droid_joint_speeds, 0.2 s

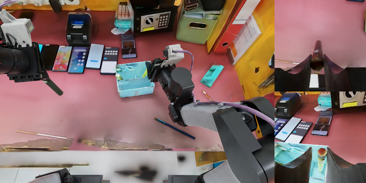R joints 21 99 35 62 -2 13, 431 -54 143, 93 38 -4, 36 -91 -22, 26. L joints 15 79 83 -61 9 8, 311 290 237, 57 -1 -82, 6 -100 6, 21. Camera 31 -1 667, 46 0 -89, 0 -100 0

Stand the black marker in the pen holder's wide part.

[-0.09, -0.46, 0.30, -0.64, -0.12, -0.01, 0.71, -0.40, 0.14, 0.23, -0.09, -0.27, -0.50, 1.00]
